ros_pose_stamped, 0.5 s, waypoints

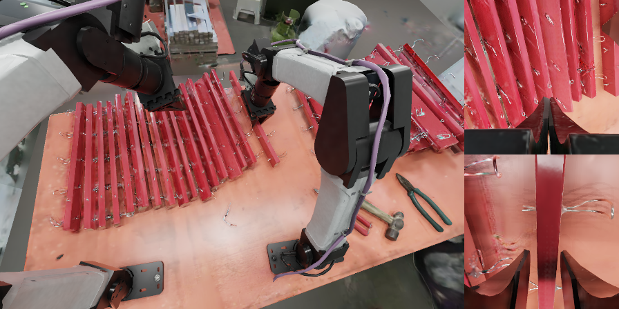R 409 -172 36, 19 6 -98, 22 -97 -1, 26. L 358 46 209, 48 -34 -81, 3 -92 40, 0. Camera 61 -12 553, 41 -11 -90, -14 -99 6
right_pose: {position: {x: 0.4090, y: -0.1725, z: 0.0361}, orientation: {x: -0.989, y: -0.112, z: -0.099, w: 0.017}}
right_gripper: {position: 0.0259}
left_pose: {position: {x: 0.3576, y: 0.0458, z: 0.2094}, orientation: {x: 0.949, y: 0.067, z: 0.240, w: 0.195}}
left_gripper: {position: 0.0000}

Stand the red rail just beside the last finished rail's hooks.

right_pose: {position: {x: 0.3787, y: -0.1806, z: 0.1509}, orientation: {x: -0.968, y: -0.112, z: -0.223, w: 0.023}}
right_gripper: {position: 0.0665}
left_pose: {position: {x: 0.3576, y: 0.0457, z: 0.2095}, orientation: {x: 0.949, y: 0.067, z: 0.240, w: 0.195}}
